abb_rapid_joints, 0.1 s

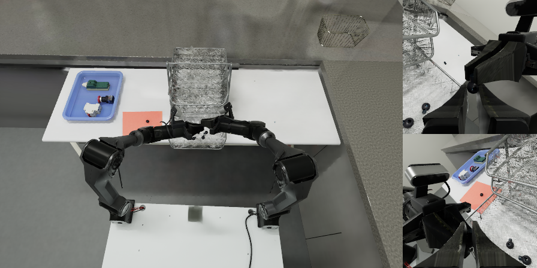R joints 17 93 -48 101 52 -95, 322 -28 200, 33 90 -29, 74 -44 -51, 6. L joints -23 100 -45 63 -56 -71, 307 -14 179, 29 -93 -20, -75 -36 56, 14. Camera -161 -27 978, 48 1 -88, 3 -100 0
T_ROB_R: MoveAbsJ [16.8,92.6,-48.4,100.6,52.0,-95.2], vmax, fine, tool0;
T_ROB_R: g_MoveTo 6.1;
T_ROB_L: MoveAbsJ [-23.5,100.3,-45.1,63.1,-56.3,-71.2], vmax, fine, tool0;
T_ROB_L: g_MoveTo 14.0;

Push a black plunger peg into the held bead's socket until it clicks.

T_ROB_R: MoveAbsJ [15.9,92.2,-46.0,102.3,53.8,-98.2], vmax, fine, tool0;
T_ROB_R: g_MoveTo 1.1;
T_ROB_L: MoveAbsJ [-23.1,100.5,-45.1,63.2,-57.0,-70.7], vmax, fine, tool0;
T_ROB_L: g_MoveTo 0.0;
